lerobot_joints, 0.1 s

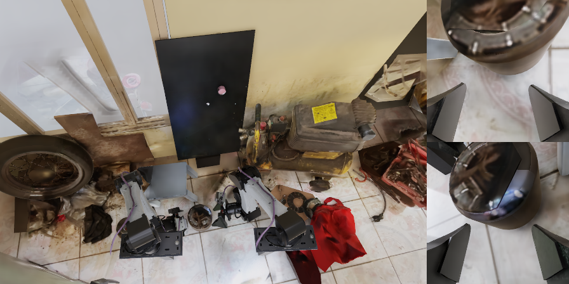R joints 25 208 82 79 -59 -18, 165 3 69, -5 93 -37, 91 -11 -39, 86. L joints 24 208 74 37 60 115, 160 161 45, 30 -81 -51, -95 -19 -25, 86. Camera -112 34 1413, 46 -3 -89, -4 -100 1
{"right_j1.pos": 24.8, "right_j2.pos": 208.3, "right_j3.pos": 82.2, "right_j4.pos": 79.1, "right_j5.pos": -59.3, "right_j6.pos": -17.9, "right_grip.pos": 99, "left_j1.pos": 24.0, "left_j2.pos": 207.9, "left_j3.pos": 73.6, "left_j4.pos": 37.4, "left_j5.pos": 59.6, "left_j6.pos": 115.1, "left_grip.pos": 99}

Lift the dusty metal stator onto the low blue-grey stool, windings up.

{"right_j1.pos": 28.0, "right_j2.pos": 206.7, "right_j3.pos": 81.0, "right_j4.pos": 77.3, "right_j5.pos": -54.2, "right_j6.pos": -20.7, "right_grip.pos": 100, "left_j1.pos": 20.2, "left_j2.pos": 208.3, "left_j3.pos": 71.7, "left_j4.pos": 44.6, "left_j5.pos": 61.3, "left_j6.pos": 115.8, "left_grip.pos": 100}
